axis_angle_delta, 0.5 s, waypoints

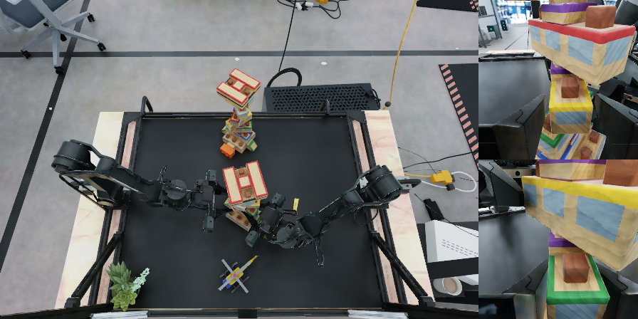R -56 -7 92, 57 80 -19, 82 -58 1, 31. L -51 38 147, -1 -98 -18, -100 1 -1, 45. Camera -295 17 1010, 41 0 -91, 0 -100 0

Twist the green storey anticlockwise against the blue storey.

right position: -0.1 0.1 0.3; rotation: 0.95 0.27 0.14 0.8; gripper: 0.0
left position: 0.0 1.9 0.3; rotation: 0.80 -0.47 0.38 0.4; gripper: 4.5
